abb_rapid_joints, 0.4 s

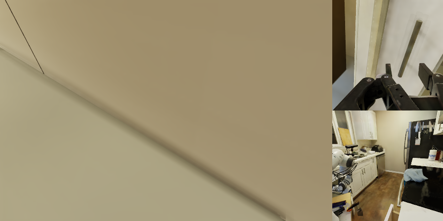R joints 59 73 22 -101 99 97 79, 625 161 -140, 54 80 25, 36 5 -93, 45. Camera -106 -1218 1119, 20 72 -66, 96 -26 0
MoveAbsJ [59.4,72.8,21.6,-101.1,98.6,96.9,78.7], vmax, fine, tool0;
g_MoveTo 45.2;

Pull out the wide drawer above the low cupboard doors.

MoveAbsJ [60.5,75.6,22.0,-98.8,100.3,98.6,85.9], vmax, fine, tool0;
g_MoveTo 45.3;
